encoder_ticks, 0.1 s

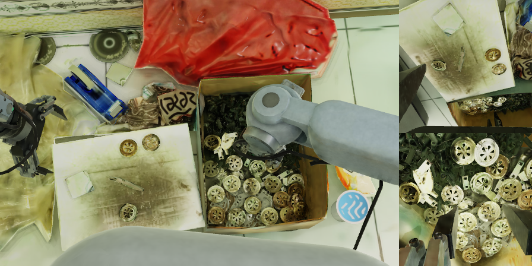R joints -11 56 -65 96 146 6 70, 325 -87 112, -4 -1 -100, -44 -90 2, 49. L joints 78 -29 -30 -117 -163 -17 -82, 280 293 259, -2 -26 -96, 100 -9 0, 100. Camera 98 13 1178, 24 2 -97, 10 -100 0
1920,2690,1307,3136,3708,2114,2839,49,2939,1717,1709,720,192,1853,1117,100

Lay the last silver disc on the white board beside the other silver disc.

1904,2702,1293,3093,3695,2096,2815,50,2939,1717,1709,720,192,1853,1117,100
